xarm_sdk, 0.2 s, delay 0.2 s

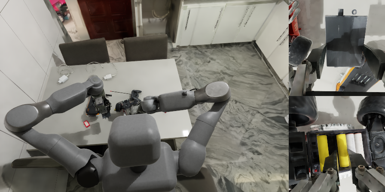R 403 44 108, 28 43 -86, 89 22 40, 17. L 410 213 162, 0 1 -100, -24 97 1, 55. Camera -143 -23 1163, 55 -3 -84, -8 -100 -1
right.set_servo_cartesian([402.7, 44.5, 107.9, 155.1, -18.5, 112.2])
right.set_gripper_position(167)
left.set_servo_cartesian([409.5, 213.5, 161.7, 179.7, -0.1, -166.1])
left.set_gripper_position(530)

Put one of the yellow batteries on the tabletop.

right.set_servo_cartesian([404.7, 45.3, 108.0, 154.9, -18.6, 112.4])
right.set_gripper_position(0)
left.set_servo_cartesian([409.4, 213.4, 161.6, 179.7, -0.1, -166.1])
left.set_gripper_position(134)
